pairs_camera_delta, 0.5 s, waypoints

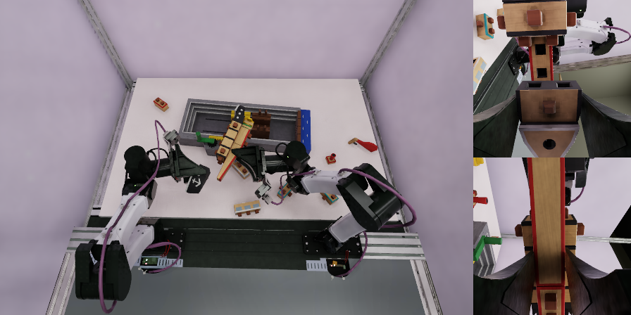R -5 -8 819, -100 5 -6, 4 -32 -95, 31. L -104 46 785, 98 -16 10, 5 -28 -96, 63. Camera 935, -2 -48 -88

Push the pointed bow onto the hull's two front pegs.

R: position x=-1 y=+0 z=+3 rotation rx=-0.8 ry=+0.4 rz=-0.2 grip=-31 | L: position x=+19 y=-5 z=+14 rotation rx=-3.8 ry=-0.5 rz=-1.4 grip=-41
